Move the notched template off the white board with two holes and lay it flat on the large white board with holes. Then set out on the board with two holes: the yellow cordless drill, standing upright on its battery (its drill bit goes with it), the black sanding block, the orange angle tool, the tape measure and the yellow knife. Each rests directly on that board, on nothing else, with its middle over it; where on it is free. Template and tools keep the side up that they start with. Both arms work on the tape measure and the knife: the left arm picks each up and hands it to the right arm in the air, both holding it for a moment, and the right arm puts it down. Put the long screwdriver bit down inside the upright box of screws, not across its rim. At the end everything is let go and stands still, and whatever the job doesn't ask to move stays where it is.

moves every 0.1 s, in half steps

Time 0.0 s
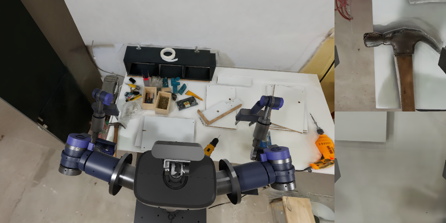C560 R630804396498600502600502494090e635789338 L397805406500600501600500491090e386791350

R498500504500496500500e500498502
R489498513502486500500e500496508
R479496525504474500500e505492516
R470496540504460498500e507486526
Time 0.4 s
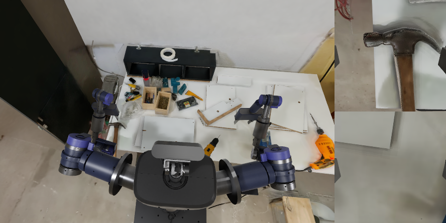C560 R627803400498600504600502508090e637788340 L397805406500600501600500491090e386791350

R463494548504448498500e510482534
R457492554506440498500e514476539
R453494559506434496500e518472541
R453496559504430494500e521468547
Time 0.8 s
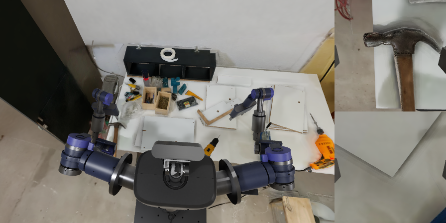C560 R618802412499600507585498552090e640783348 L397805406500600501600500491090e386791350

R455498557502426492500e523462549
R457502556500424492500e527460549
R463506554500424494500e529456547
R473510550498426494500e530454544
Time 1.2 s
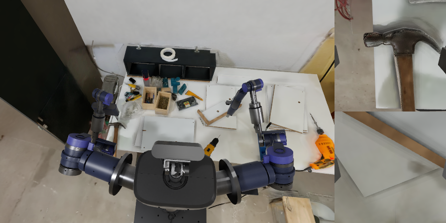C560 R610803423500600507543494590090e646774357 L397805406500600501600500491090e386791350

R484514545496430492500e532450544
R494516542494434494500e534448542
R506516540492438494500e534446536
R518516539492444496500e534446532
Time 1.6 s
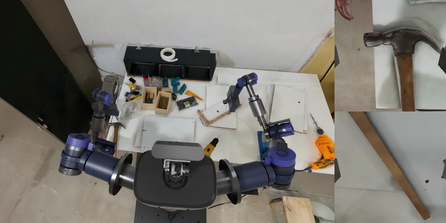C560 R610807432502600502495498600090e654764365 L397805406500600501600500491090e386791350

R528516537492450498500e534448528
R536514534494456498500e533450522
R540510532494462498500e531452520
R542508530494468500500e527456517
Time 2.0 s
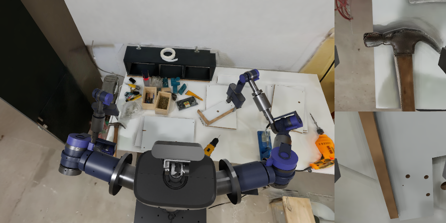C560 R618810438503600498463503593090e661754370 L397805406500600501600500491090e386791350

R542506528496474502500e525462513
R539504524496480502500e521468509
R533502518496484502500e514474507
R523500515498490500500e510482505
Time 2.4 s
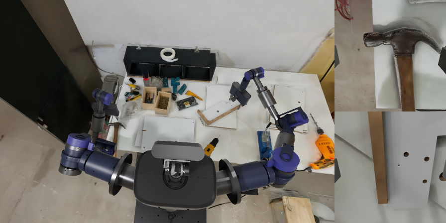C560 R626811443503600496450505587090e665747371 L397805406500600501600500491090e386791350

R513500509500494500500e506490504
R502498504e502496500
hold
R496500502
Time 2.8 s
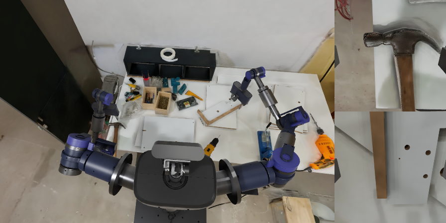C560 R627811443503600496449505586090e665746372 L397805406500600501600500491090e386791350

R496500502
R496500500
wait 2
R492510504e492504502
R479532511e480510507
R475536513500498500500e476512507
R486520505e488506503
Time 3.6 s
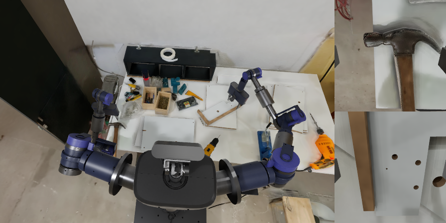C560 R624815446502600496448505585090e662747373 L397805406500600501600500491090e386791350

R498504500
hold
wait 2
R500508500
R502514498
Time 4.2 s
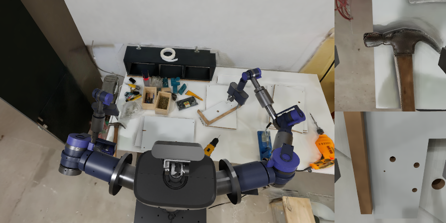C560 R623817446502600496448504585090e662748373 L397805406500600501600500491090e386791350

R502520496
R502526498e485532489
R502530498e479536487
R498526496
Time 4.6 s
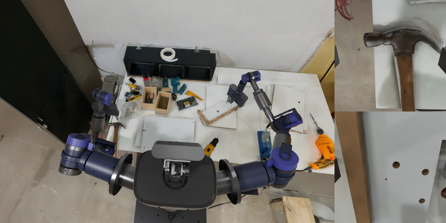C560 R624822445503600496448505585090e660753371 L397805406500600501600500491090e386791350

R500516498
R500510500
R500506500500500500460e492514494
R500502500500500500460e492512496
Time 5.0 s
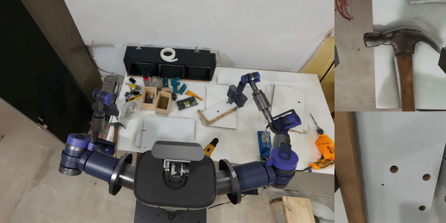C560 R624824445503600496448505585077e659754370 L397805406500600501600500491090e386791350

R500502498500500500460
R500500498500500500460
R500500498500500500460
R500488500
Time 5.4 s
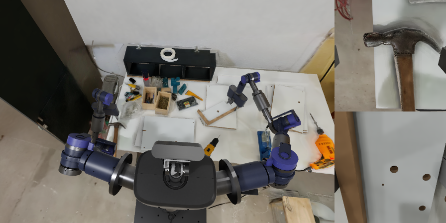C560 R624824445503600496448505585077e658755370 L397805406500600501600500491090e386791350

R500474500
R500454500
R500440502
R489426477e498502498
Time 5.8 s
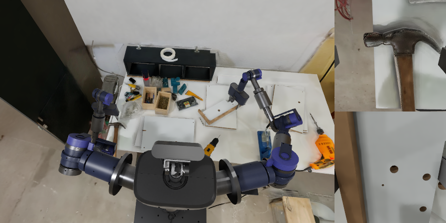C560 R624814444503600496448505585077e659752371 L397805406500600501600500491090e386791350

R477414451e501510490
R475414441
R477414441
R477414441
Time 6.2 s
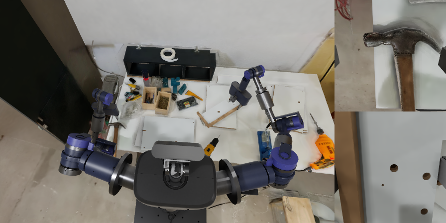C560 R619796431503600495448506585077e660753370 L397805406500600501600500491090e386791350

R475412441e488502505
R486450467e484506503
R496488492
hold
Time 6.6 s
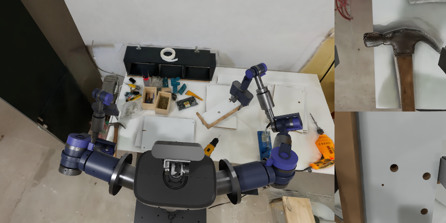C560 R616787426503600496448505585077e659753371 L397805406500600501600500491090e386791350

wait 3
R492502498e496502502
R474510497500504500490e486506503
R450522495500508500490e472512506
R423532488500510500490e460520508
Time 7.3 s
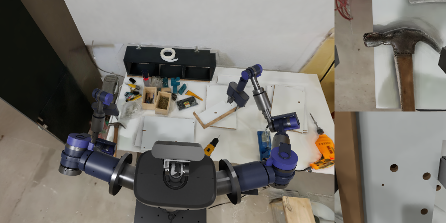C560 R609791425503600495452506588077e655755371 L397805406500600501600500491090e386791350

R401540481502510500490e448524509
R382544472502512500490e438528507
R370548463502514500490e428530506
R359548454502516502490e424532502
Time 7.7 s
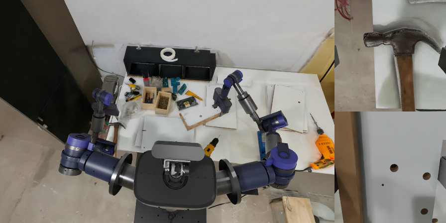C560 R584800418503600497463504593077e642761373 L397805406500600501600500491090e386791350

R353546442502516504490e420532498
R352542432502516504490e418532494
R354538424502516506490e417530492
R359532417502514508490e421526488
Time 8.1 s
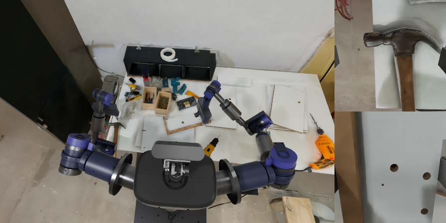C560 R554809404499600499476501597077e625767372 L397805406500600501600500491090e386791350

R371526415500514508490e425524486
R385520416500512506490e429520486
R402514423500510506490e439516485
R420510434498508506490e451512487
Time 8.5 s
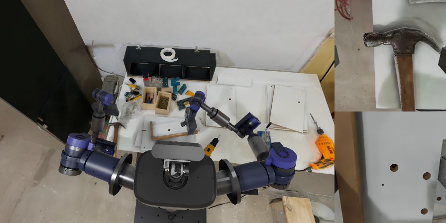C560 R531812388494600499486500599077e612771369 L397805406500600501600500491090e386791350

R441506451498506506490e465510488
R466502472e480506493
R487500489e492502496
R498500496
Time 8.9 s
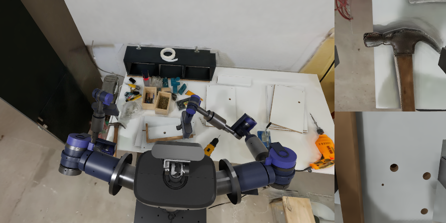C560 R525813383492600499488500599077e607772368 L397805406500600501600500491090e386791350

hold
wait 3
R500512500502502496490
R500524502501502490490
R500528500501500488490
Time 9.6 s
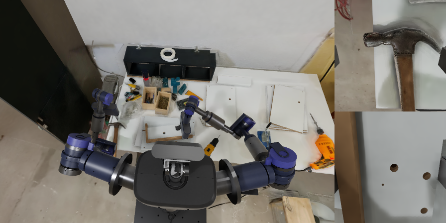C560 R524815383495600500488499599077e606772367 L397805406500600501600500491090e386791350

R502530500501500488490e475510485
R502518500500500492490e481512483
R500510498
R500510498
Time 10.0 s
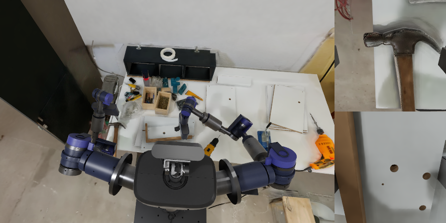C560 R524818383499600500488500599077e602773366 L397805406500600501600500491090e386791350

R502506500500500500514
R502502500500500500514
R500502500500500500509
hold
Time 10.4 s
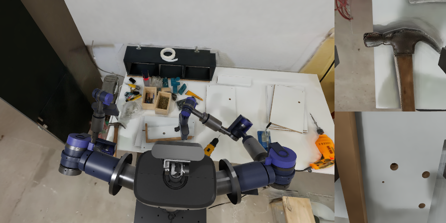C560 R524819383499600500489500599091e602773366 L397805406500600501600500491090e386791350

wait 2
R502476500
R500450500
R503430520500486500500e481476519
R506420542500470500500e482464529
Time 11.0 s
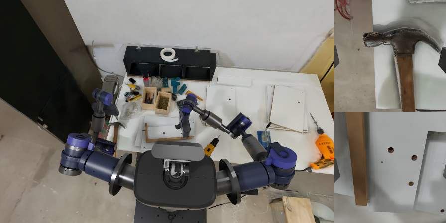C560 R525809385500600500480500598091e600770368 L397805406500600501600500491090e386791350

R502452530502482500500
R498486508
hold
hold
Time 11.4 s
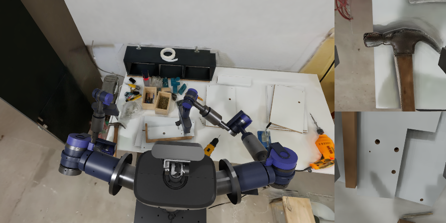C560 R525804388500600501476499597091e599767371 L397805406500600501600500491090e386791350

hold
R499498510500500502500e500500500
R490494539502502504500e494494502
R484490575502506506500e486488507
R482486605505506510500e480482509
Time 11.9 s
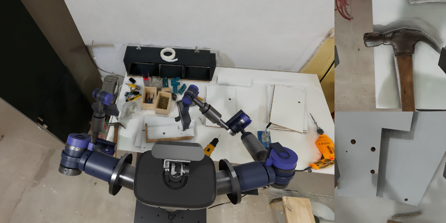C560 R523803399497600502478497597091e597766371 L397805406500600501600500491090e386791350

R487484629507506510500e475478511
R496488642506506508500e469472512
R510494646506506504500e467468514
R523504637504502502500e467464514
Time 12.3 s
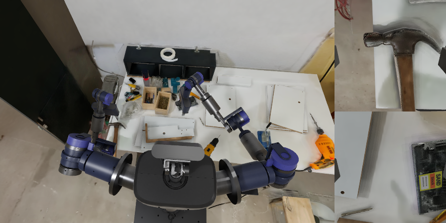C560 R524802429493600507481492598091e591760374 L397805406500600501600500491090e386791350

R533518622502498500500e467464512
R538530602500494496500e466464510
R540540576496490492500e468464510
R537544552494486492500e472466509
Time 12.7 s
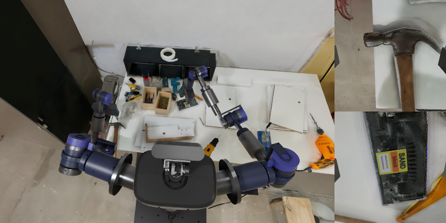C560 R533809449496600505474494596091e584753376 L397805406500600501600500491090e386791350

R530544532494484494500e476472505
R523540517494484494500e480476505
R514532505494488494500e486480505
R506518502496492496500e490486503
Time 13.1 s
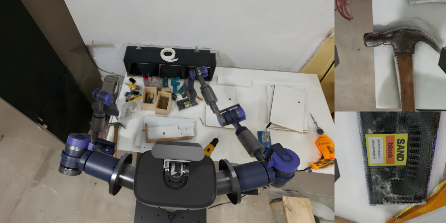C560 R537817452500600500464500593091e581748377 L397805406500600501600500491090e386791350

R502506502e496496500
hold
hold
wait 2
R496512502e498500500
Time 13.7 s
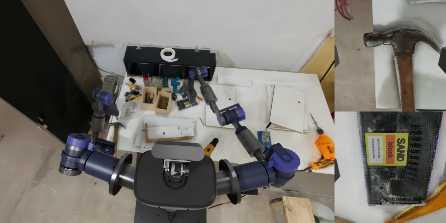C560 R537818453500600500463500593091e580747377 L397805406500600501600500491090e386791350

R490538507e494492500
R490542507e492490500
R496520502e496498500
hold
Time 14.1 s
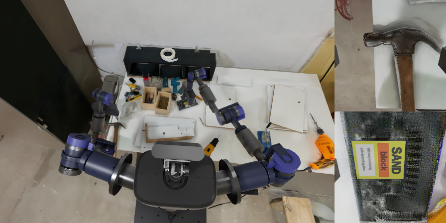C560 R536823454500600500463500593091e579745378 L397805406500600501600500491090e386791350

hold
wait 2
R500512500
R500524500
R500524500
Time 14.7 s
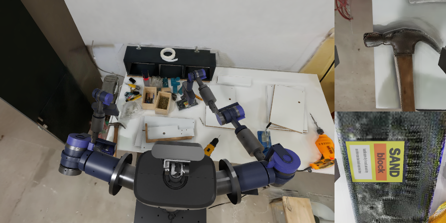C560 R536826454500600500464500593091e579745378 L397805406500600501600500491090e386791350

R500516500
R500512500
R500506500500500500469
R500502500500500500469
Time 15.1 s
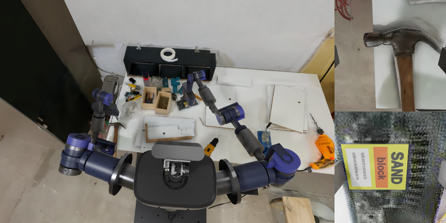C560 R536828454500600500463500593076e578745378 L397805406500600501600500491090e386791350

R500500500500500500485
R500500500500500500485
R500500500500500500485
R500486500
R500470500
R517446479
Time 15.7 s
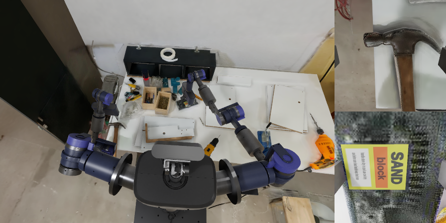C560 R536823453500600500463500593076e579746377 L397805406500600501600500491090e386791350

R534424460
R526460471
R510492493e499514490
Re494504494
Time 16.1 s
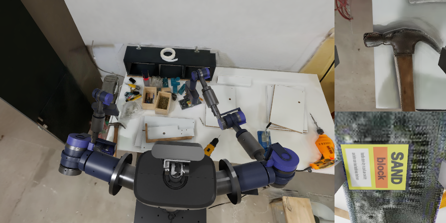C560 R541816449501600500463500593076e582753374 L397805406500600501600500491090e386791350

hold
hold
hold
hold
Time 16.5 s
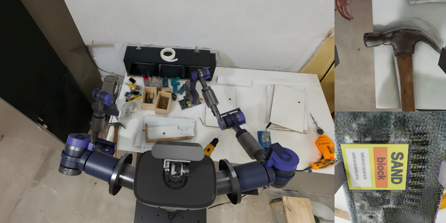C560 R540816448500600500463501593076e583754374 L397805406500600501600500491090e386791350

hold
R516500505502506502490e516510501
R565500517502520504490e556526505
R625502523502536506490e607542508
R671504513502544506490e650554500
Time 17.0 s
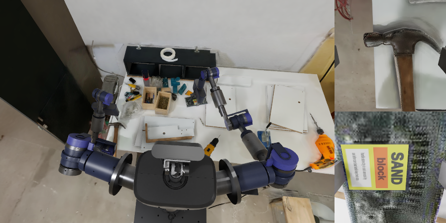C560 R557815452496600502481497598076e598759375 L397805406500600501600500491090e386791350

R690506486502544502490e676556487
R688510456500538498490e681546470
R669512435496528494490e668532461
R632512431494520492490e634518461
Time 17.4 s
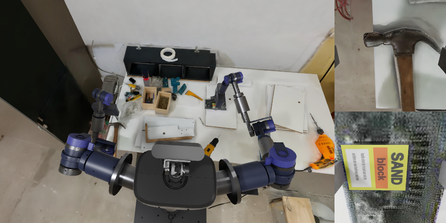C560 R593817442498600502507499600076e631768370 L397805406500600501600500491090e386791350

R579508450496510494490e583508472
R531502480e533504486
R508500496
hold
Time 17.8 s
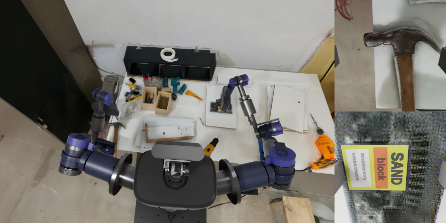C560 R600818437500600500510500600076e640769366 L397805406500600501600500491090e386791350

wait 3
R500512500
R500524500
R500530500
R500524500
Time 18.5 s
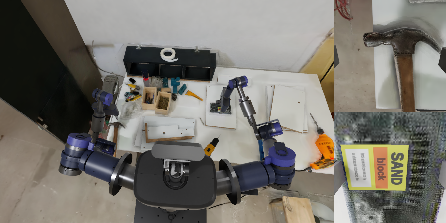C560 R600822438500600501510499600076e640770365 L397805406500600501600500491090e386791350

R500516500
R500510500
R500506500500500500515
R500502500500500500515
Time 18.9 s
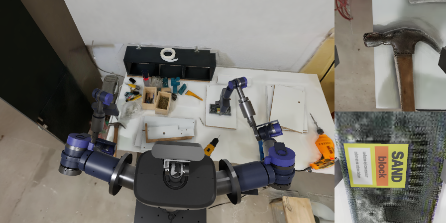C560 R600824437500600500510500600087e640771365 L397805406500600501600500491090e386791350

R500500500500500500506
hold
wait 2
R500484500
R500468500
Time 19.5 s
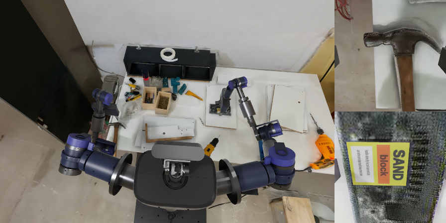C560 R600822437500600500510500600090e639770366 L397805406500600501600500491090e386791350

R483444513500500500462
R465424526500500502462
R475450521500500502480
R492486506500500500495
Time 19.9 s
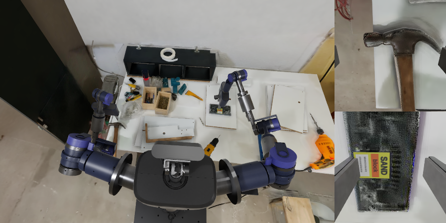C560 R595811441499600501509499600055e636765371 L397805406500600501600500491090e386791350

hold
hold
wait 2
R491502511502504502500e494500502
R460508538507514510500e476496509
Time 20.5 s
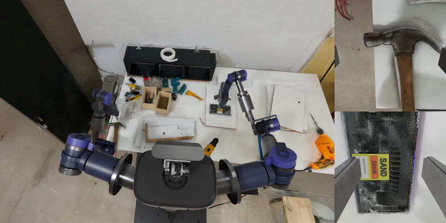C560 R594812443498600502513499599053e634765372 L397805406500600501600500491090e386791350

R426514568509524520500e457492516
R397516588509530528500e439486521
R381516597510536530500e427482524
R379516593510536530500e427480520
